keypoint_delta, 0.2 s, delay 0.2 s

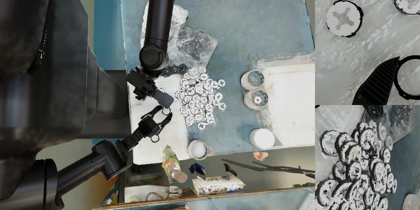R 38 796 45, 64 51 58, 68 0 -74, 38. L -54 810 130, 0 100 0, -57 0 -82, 35. Camera 837, 0 100 9, 100 0 0

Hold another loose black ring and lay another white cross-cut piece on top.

R481513521485498506478498532 L502498500506501508496500492
